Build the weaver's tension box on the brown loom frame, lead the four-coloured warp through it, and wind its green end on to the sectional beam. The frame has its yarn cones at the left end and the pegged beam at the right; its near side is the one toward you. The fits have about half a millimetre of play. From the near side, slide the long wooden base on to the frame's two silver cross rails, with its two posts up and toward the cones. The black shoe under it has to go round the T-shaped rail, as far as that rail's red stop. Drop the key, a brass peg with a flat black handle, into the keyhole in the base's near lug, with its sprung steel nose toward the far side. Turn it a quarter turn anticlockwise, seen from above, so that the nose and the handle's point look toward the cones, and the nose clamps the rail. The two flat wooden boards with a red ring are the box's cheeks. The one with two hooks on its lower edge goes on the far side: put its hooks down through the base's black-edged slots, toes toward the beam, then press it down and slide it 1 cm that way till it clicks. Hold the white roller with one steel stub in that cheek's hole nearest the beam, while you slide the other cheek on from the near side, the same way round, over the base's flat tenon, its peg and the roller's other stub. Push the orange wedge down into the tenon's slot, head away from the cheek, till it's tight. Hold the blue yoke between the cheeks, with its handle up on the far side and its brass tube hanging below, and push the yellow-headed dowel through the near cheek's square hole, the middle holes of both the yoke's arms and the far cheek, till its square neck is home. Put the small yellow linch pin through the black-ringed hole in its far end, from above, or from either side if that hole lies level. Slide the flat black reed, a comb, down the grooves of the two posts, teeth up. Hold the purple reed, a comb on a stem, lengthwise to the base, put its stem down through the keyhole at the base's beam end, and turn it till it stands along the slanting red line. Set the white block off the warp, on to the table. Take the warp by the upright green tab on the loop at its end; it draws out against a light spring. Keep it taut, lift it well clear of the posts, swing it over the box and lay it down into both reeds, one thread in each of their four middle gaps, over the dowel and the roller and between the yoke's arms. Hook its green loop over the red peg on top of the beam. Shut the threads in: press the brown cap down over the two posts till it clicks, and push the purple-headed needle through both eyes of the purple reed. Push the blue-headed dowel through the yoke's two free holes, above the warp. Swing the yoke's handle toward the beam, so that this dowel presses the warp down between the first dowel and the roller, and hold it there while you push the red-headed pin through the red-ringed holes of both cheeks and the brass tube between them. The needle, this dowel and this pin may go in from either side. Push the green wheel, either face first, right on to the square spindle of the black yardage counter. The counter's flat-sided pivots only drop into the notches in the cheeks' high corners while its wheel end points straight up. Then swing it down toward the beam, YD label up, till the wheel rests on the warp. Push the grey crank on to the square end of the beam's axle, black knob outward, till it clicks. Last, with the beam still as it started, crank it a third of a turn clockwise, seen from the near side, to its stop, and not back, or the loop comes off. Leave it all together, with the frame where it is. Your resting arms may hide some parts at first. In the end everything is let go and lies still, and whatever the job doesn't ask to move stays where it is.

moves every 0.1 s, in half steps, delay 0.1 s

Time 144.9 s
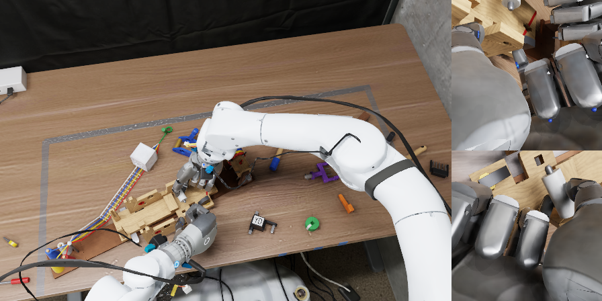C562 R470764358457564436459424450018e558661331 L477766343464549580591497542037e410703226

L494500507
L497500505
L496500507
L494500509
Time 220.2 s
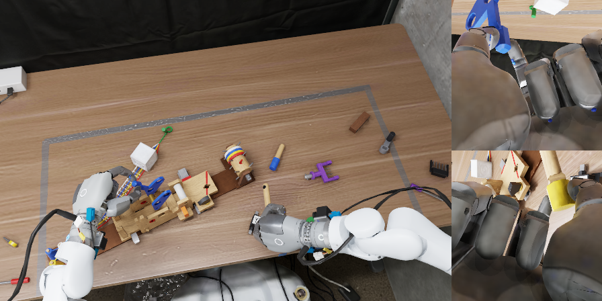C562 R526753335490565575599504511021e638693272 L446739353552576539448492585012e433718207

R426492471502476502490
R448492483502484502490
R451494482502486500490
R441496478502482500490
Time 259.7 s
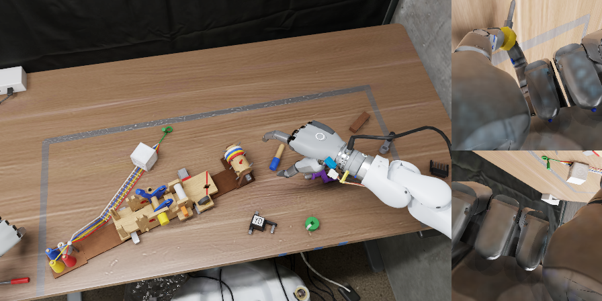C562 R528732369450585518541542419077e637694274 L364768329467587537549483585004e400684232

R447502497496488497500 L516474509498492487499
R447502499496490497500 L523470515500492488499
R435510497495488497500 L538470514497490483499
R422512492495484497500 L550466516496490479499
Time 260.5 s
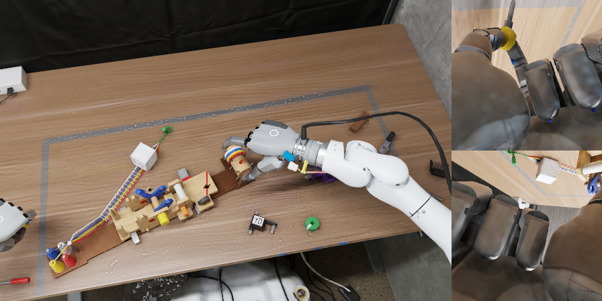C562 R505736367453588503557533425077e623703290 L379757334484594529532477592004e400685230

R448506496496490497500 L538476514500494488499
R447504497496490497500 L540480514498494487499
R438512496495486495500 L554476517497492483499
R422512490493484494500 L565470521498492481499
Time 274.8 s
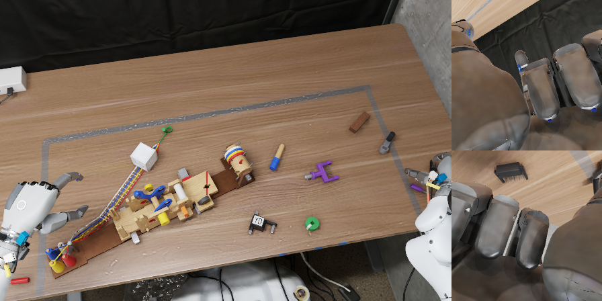C562 R637759372490592538404502470075e622716243 L416727342534578552488449585057e414703212

R534504513500524502500e463532540
R543516509497532504500
R547518512497538504500
R544514515500540502500
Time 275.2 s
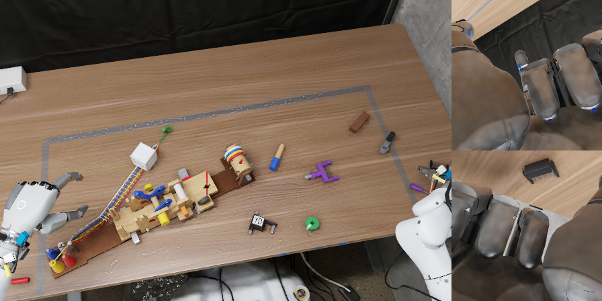C562 R649761373501593538400503495075e611723255 L416727342534578552488449585057e414703212

R535514517500540502500e387550583
R517528516498538508500
R505534517498538510500
R509528516498540508500e381504602
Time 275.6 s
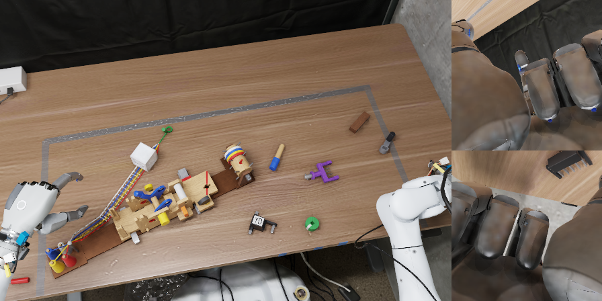C562 R654765374510593535402503519075e597728268 L416727342534578552488449585057e414703212

R499518514498524508500
R493518513501510506500
R505514505e456498518
R502520502500504500500e450498516
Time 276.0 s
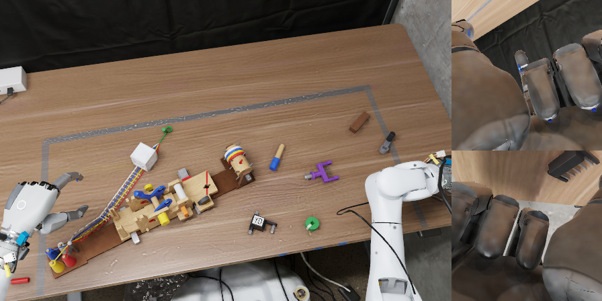C562 R655768376511593534405501530075e584728278 L416727342534578552488449585057e414703212

R500522502
R502518502500504502500
R504514503e465494520
R502514502500504502500e457492520
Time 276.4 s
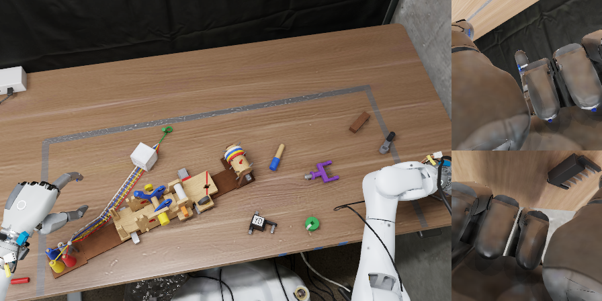C562 R655771377512594533405501532075e577728281 L416727342534578552488449585057e414703212

R498514502
R500506500
hold
hold
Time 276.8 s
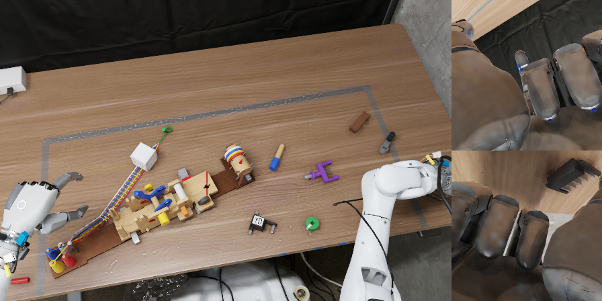C562 R654773377511594533406499533075e573727283 L416727342534578552488449585057e414703212

hold
R503514505500500498494
R502524509500500498494
R499528506
R501516504
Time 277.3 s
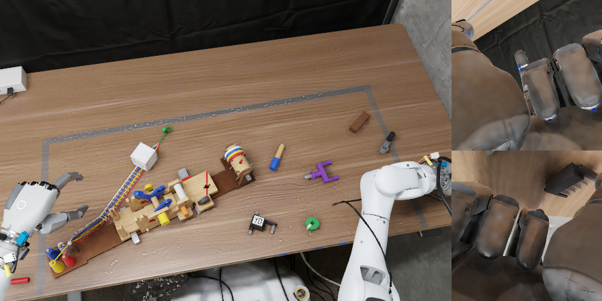C562 R655776378512594533406500533069e572726283 L416727342534578552488449585057e414703212

R502512502
R502514502e487496505
R500516502e487496505
R500518502
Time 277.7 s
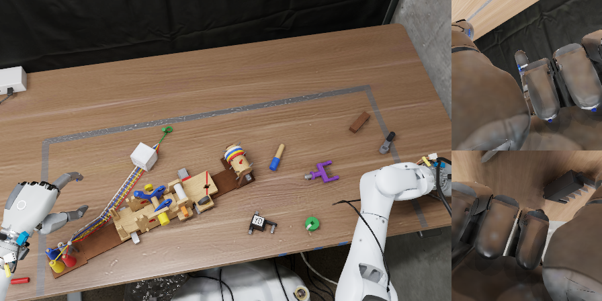C562 R655778379512594533406500533069e571726284 L416727342534578552488449585057e414703212

R500510502
R500508502500500500491
R500508502500500500491
R500508502
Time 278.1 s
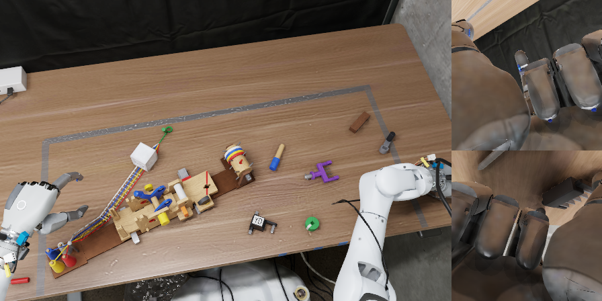C562 R655780379512594533406500533060e571725285 L416727342534578552488449585057e414703212

R500506502
R500504502500500500460
R500502500500500500460
R501504496500500502460
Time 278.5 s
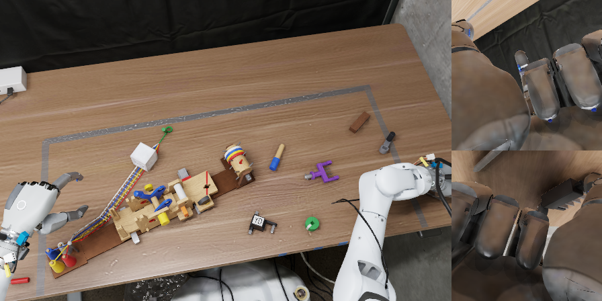C562 R655780380512593533406501533049e570725286 L416727342534578552488449585057e414703212

R501504496500500502460
R501504496500500500460
R501504496
R498504498
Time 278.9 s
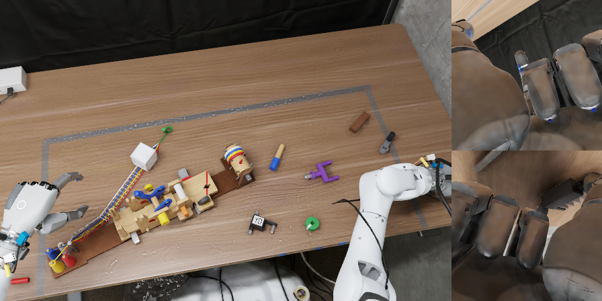C562 R655780380512593534406500533049e571725285 L416727342534578552488449585057e414703212

R498504498
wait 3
R498474498 L528488504501506494500
R498446498 L553474509504512489500
R501448506 L545482507504510493500
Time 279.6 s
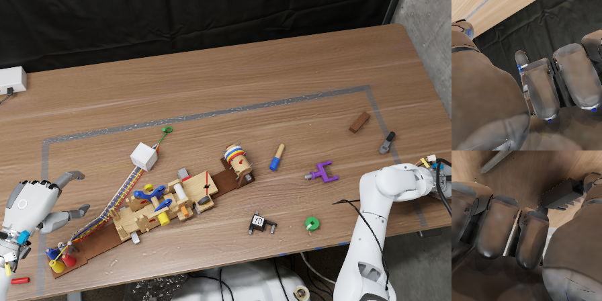C562 R655778378510594532406499534049e571726284 L421725343539576552489448585057e414704212

R500444512509494504490 L545482509502510492477
R494442507516490511490 L557474512502512490477
R502426502518490510490e504512468 L569468512504514489493
R502448502512494502490e495506483 L545480507504510493500
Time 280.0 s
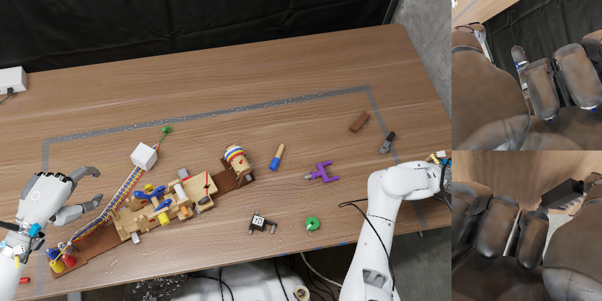C562 R653768379502592540405490528049e573727281 L431720345548572550492447584035e414704215

R494454501513492505490 L543480509501510494500
R484450501514488511490 L555470511502512492500
R486436497516488511490 L567464512504514491500
R494448499511492504490 L549476508504510493500
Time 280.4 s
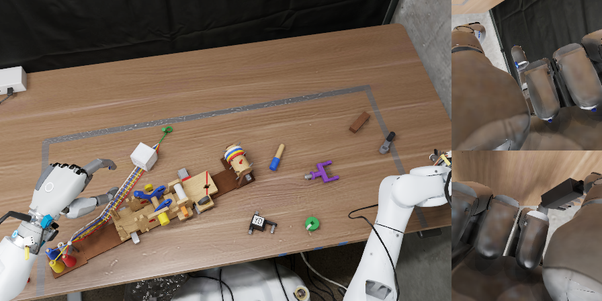C562 R650760379492587548404480520049e574729275 L441714347555568548495445584035e413705218

R488452500511490504490 L547476510503510495500
R476450499513486509490 L557470512502512492500
R474442497514486509490 L569464512504516491500
R486454497511490504490 L549476508503512495500
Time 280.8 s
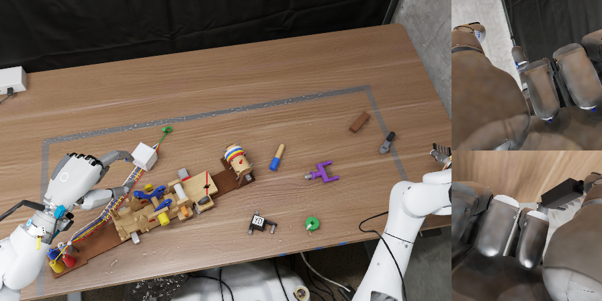C562 R645752378481582553405472510049e576730271 L452708349563564545499444583035e413706222

R480458498511490506490 L549476508501512494500
R466454497511486508490 L559472510502514492500
R462446496513484509490 L569468512504516493500
R476458497509488504490 L551476510503512495500
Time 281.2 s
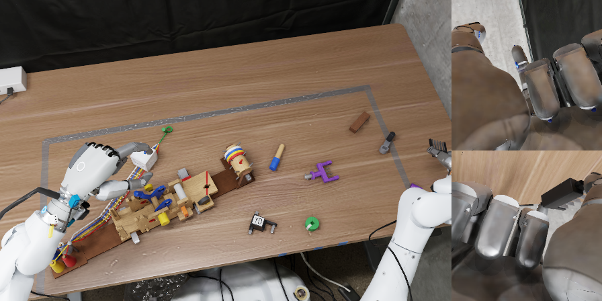C562 R638744377470577557407464499049e577731267 L462703351569560540503442582035e413706228

R475460495509488504490 L553478511503514495500
R458458496511484508490 L563480513504516493500
R452452494511482508490 L573478515504520491500
R470464496507488506490e520502482 L553482511501514494500
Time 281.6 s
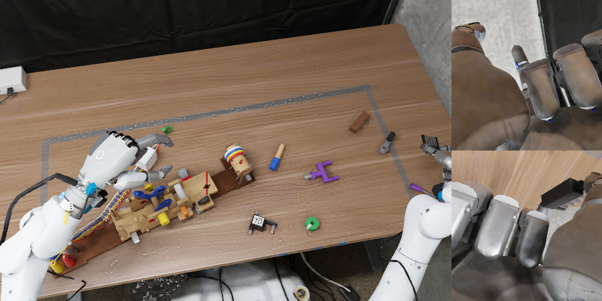C562 R630738376459571558410459487049e578732263 L474699353576556533509440580035e414708237

R466464495507486506490e522502480 L553494513501516494500
R450460494509480506490 L564504515504522493500
R440456494511478506490 L576508517504526493500
R469470494505488503490 L548502514503516496500
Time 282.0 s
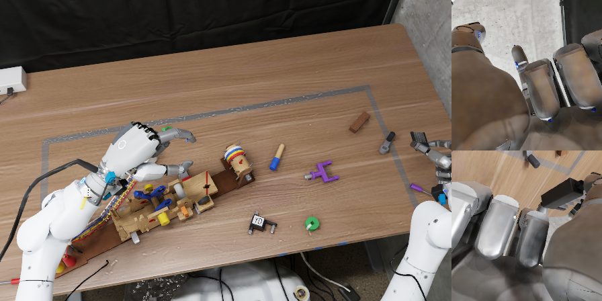C562 R620731375448565555415454473049e581732260 L485699355582552523518438577035e417710247

R464472495505488503490e523500486 L534508511500506498500
R448466496507482506490e528500483 L536520511
R436464491507478506490 L545526509
R460474494504486503490 L529514506
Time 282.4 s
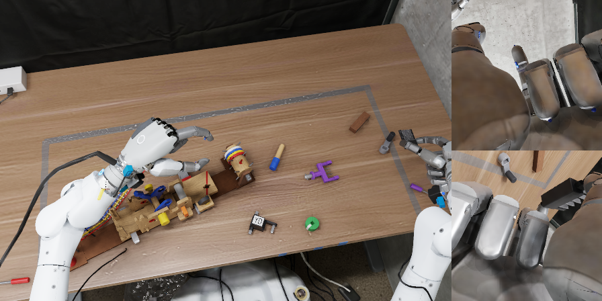C562 R610726373438560551421451462049e584732257 L493703357583552521520438576035e421712253

R458474496504486503490 L512502502
R444470497505480505490e528498491
R429466496507476507490e535496489
R462478494504488501490
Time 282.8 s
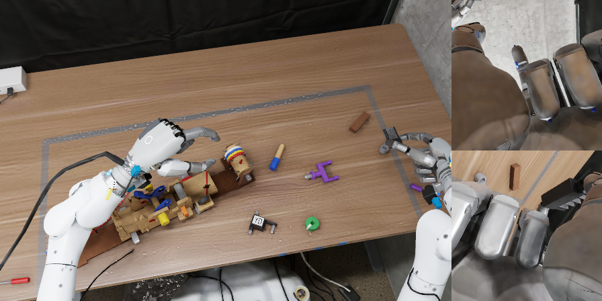C562 R599721372429555544430448451049e586732255 L494703358583552521519438576035e423713254

R460480496502486500490
R440476494503480505490
R427470495503476505490e533494500
R453478499504486503490e539492498
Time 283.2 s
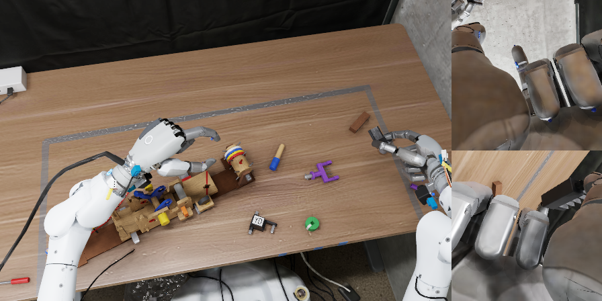C562 R588718371422551535439446443049e590731255 L494703358583552521519438576035e423713254

R458482498502486500490
R442482492502480502490
R426476493504476503490
R451480498504484501490e531492508
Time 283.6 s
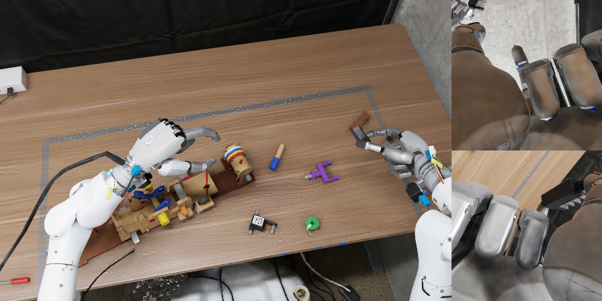C562 R578715369417549526447444436049e596730255 L494703358583552521519438576035e423713254

R449480498502484502490e541488510
R446484495500482500490
R428482494500476502490
R450484496502484502490
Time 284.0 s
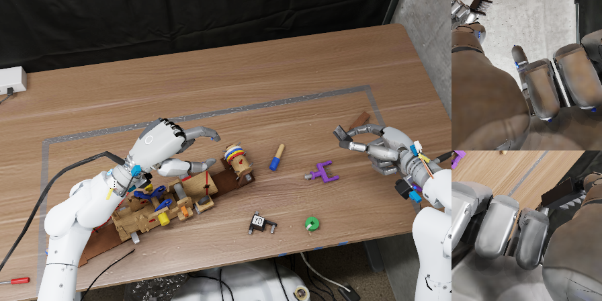C562 R567713368413547514458443430049e601728258 L494703358583552521519438576035e423713254

R451484498500484502490e529488520
R438484496500478502490e535484530
R431484496500476500490
R453488499500486500490
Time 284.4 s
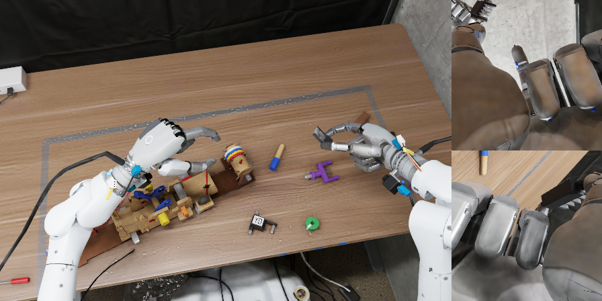C562 R556710366411545501469441426049e604726263 L494703358583552521519438576035e423713254

R449488498500484502490
R436488495498478502490e521484539
R424486495498474502490e525478548
R459492502500486498490
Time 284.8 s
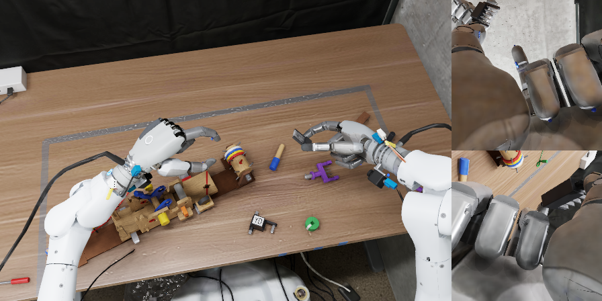C562 R543709365410542487481438424049e606724269 L494703358583552521519438576035e423713254

R455492501498484500490
R437492497496478501490
R426490493496474501490
R425492495496474501490e509474557
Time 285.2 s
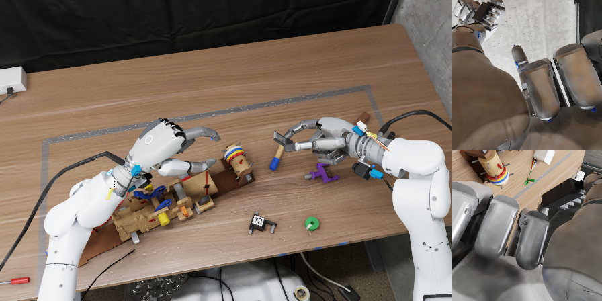C562 R533708363412540474492435425049e607721278 L494703358583552521519438576035e423713254

R425494495494472501490e510470559
R438498502496476499490
R439496500496476499490
R438498496494476501490
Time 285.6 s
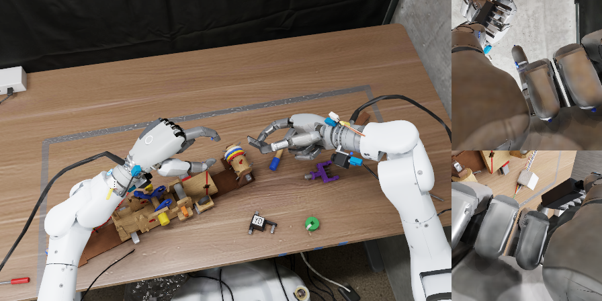C562 R519708362418537456507431428049e607717288 L494703358583552521519438576035e423713254

R445498497494480499490e500470551 Le492494500
R459498500496486499490e508470540 Le492494500
R473502505498490498490
R475502503498490498490
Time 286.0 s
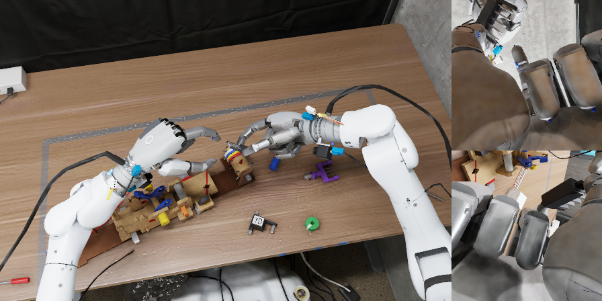C562 R511708361423534446515427433049e606713295 L494703358583551521519438576035e422713254

R476502499498490498490
R480500500498492500490
R482500500498492500490e508480520
R484500501500492500490e512478521
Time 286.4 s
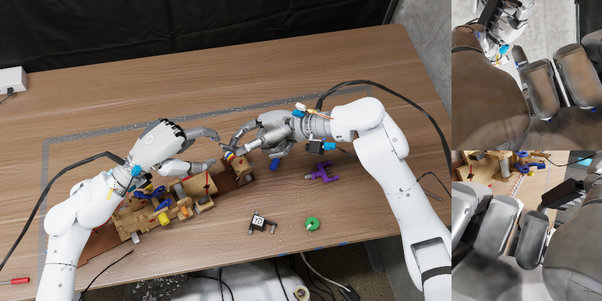C562 R506709360427531440520425437049e605711299 L494703358583552521519438576035e422712254

R489502506501494496490
R487502503
R490498500
R496498501
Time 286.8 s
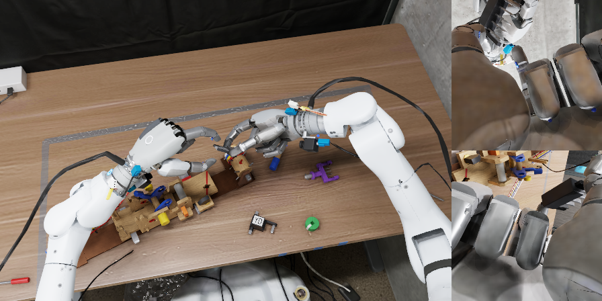C562 R504709360428532438521425438049e606709301 L494703358583552521519438576035e422712254

hold
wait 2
L512508502500502498494
L524518505501504496494
L530522504501504496500
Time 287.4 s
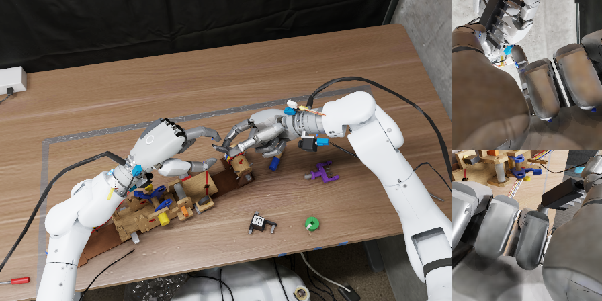C562 R504709360429532438521425438049e605708302 L496705358584551520519437576031e423713255

L526518503499504496500
L518510502
L516510503
L516508503
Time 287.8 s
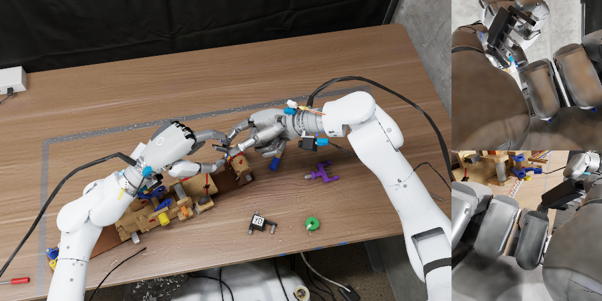C562 R504709360429532438521425437049e605708302 L500708359585550519520438576031e426715257

L514506503
L514506503
L514508503
L514508503
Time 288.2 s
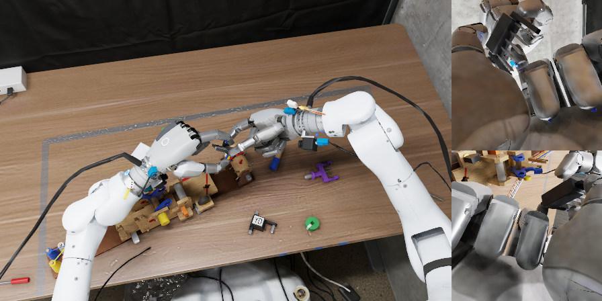C562 R504709360429532438521425437049e605708302 L502709359585550519520437575031e428715258

L508504502500500498470e499496506
L504502501500500498470e495496503
L500504500500500500491
L500504500500500500491
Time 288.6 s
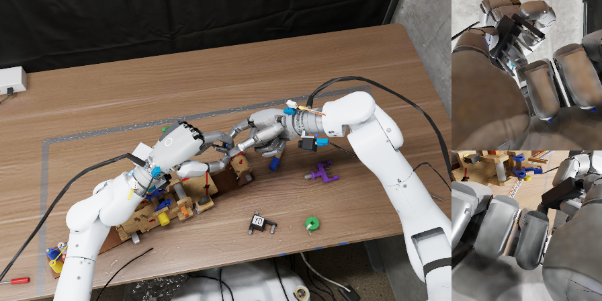C562 R504709360429532438521425437048e605708302 L504709359585548519519437575012e428715258

L500504500500500502491
hold
hold
hold
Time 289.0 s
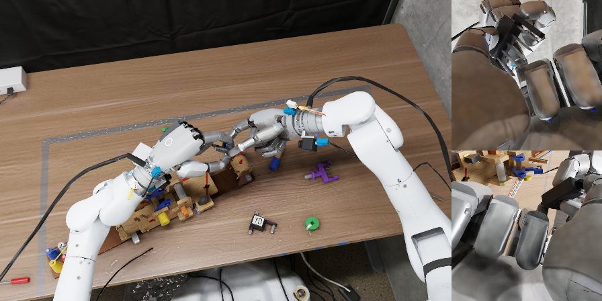C562 R504709360429532438521425437048e605708302 L504709359585548519519437575012e428715258

hold
R500500500500498500514
R500500500500500500513
R500500502500500500522
R502498502500500500515
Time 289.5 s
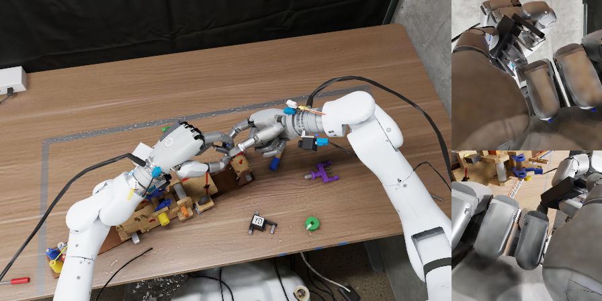C562 R504709361429533438521425437061e606708302 L504710359585549519520437575012e428715258

R504500503500500500506e514488503
R505500503e516486503
R507504507
hold
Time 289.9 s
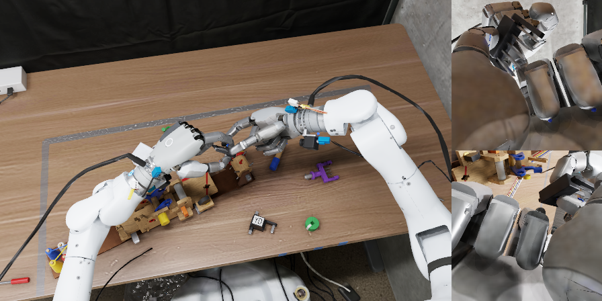C562 R505708361429533438521425437067e607707302 L504710359585549519520437575012e428715258

hold
hold
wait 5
R516492513
R531484527
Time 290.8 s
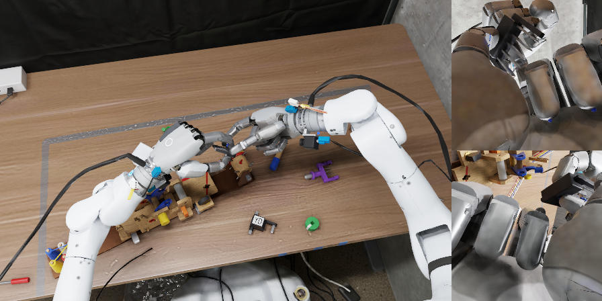C562 R506708362429532437521425437067e608705303 L504710359585549519520437575012e427715258

R541480537 L475512493506500511491
R541478539 L448524483512500523491
R527486526 L453516490509498518491
R515498507500490498500e519466516 L453512490509500516491
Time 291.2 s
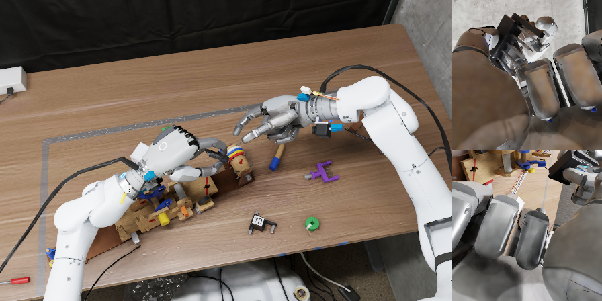C562 R513705368429533438520425437067e611701306 L497713358580556522526436572012e423712257

R507510493501478494500e520456524 L444522483510502522491
R510518500502478490500 L434522485511500525491e452462486
R499518496502476492511 L431516486511500525491e450456486
R489520494502476492511 L433520480511502527491
